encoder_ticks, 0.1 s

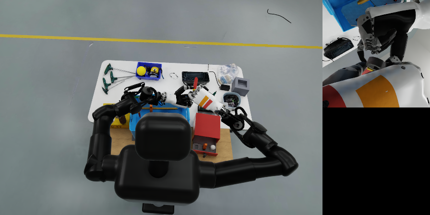R joints 63 -76 19 113 -140 -35 -3, 406 -155 447, 62 44 -65, 1 82 57, 32, tips -41 125 185, -43 177 203, -47 126 145, -65 132 133, -87 137 128. L joints -77 7 -22 -65 -78 24 30, 441 -161 435, 56 -74 38, -17 -55 -82, 17, tips 36 110 196, 39 164 208, 41 119 149, 61 124 139, 84 127 136. Camera -169 -10 1284, 50 2 -87, 6 -100 2
2760,1178,2264,3339,453,1644,2015,32,-41,125,185,-43,177,203,-47,126,145,-65,132,133,-87,137,128,1172,2129,1796,1304,1156,2317,2386,17,36,110,196,39,164,208,41,119,149,61,124,139,84,127,136

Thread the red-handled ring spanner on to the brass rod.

2760,1178,2263,3339,452,1644,2015,0,-41,125,185,-43,177,203,-47,126,145,-65,132,133,-87,137,128,1175,2137,1795,1296,1154,2317,2386,38,36,106,197,39,169,208,41,119,149,61,124,139,84,127,136
